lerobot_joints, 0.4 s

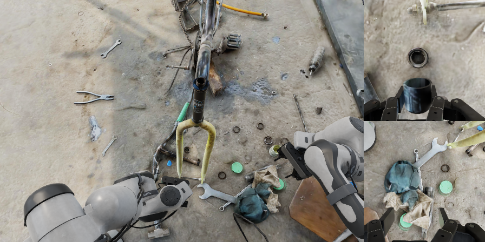R joints 63 -33 -72 -129 -16 102 -124, 412 -374 279, -21 28 -94, 80 60 0, 70. L joints -10 7 -34 -164 18 168 -62, 225 44 29, -1 1 -100, -1 -100 -1, 43. Camera 163 -11 1253, 37 6 -93, 16 -99 0
{"right_j1.pos": 63.0, "right_j2.pos": -33.4, "right_j3.pos": -71.5, "right_j4.pos": -128.7, "right_j5.pos": -16.3, "right_j6.pos": 102.4, "right_j7.pos": -123.6, "right_grip.pos": 80, "left_j1.pos": -10.5, "left_j2.pos": 6.8, "left_j3.pos": -34.0, "left_j4.pos": -164.0, "left_j5.pos": 18.2, "left_j6.pos": 168.5, "left_j7.pos": -62.3, "left_grip.pos": 48}

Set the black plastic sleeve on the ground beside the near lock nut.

{"right_j1.pos": 63.0, "right_j2.pos": -33.4, "right_j3.pos": -71.5, "right_j4.pos": -128.7, "right_j5.pos": -16.3, "right_j6.pos": 102.4, "right_j7.pos": -123.6, "right_grip.pos": 79, "left_j1.pos": -14.5, "left_j2.pos": 8.8, "left_j3.pos": -28.8, "left_j4.pos": -163.9, "left_j5.pos": 24.8, "left_j6.pos": 170.5, "left_j7.pos": -68.0, "left_grip.pos": 3}
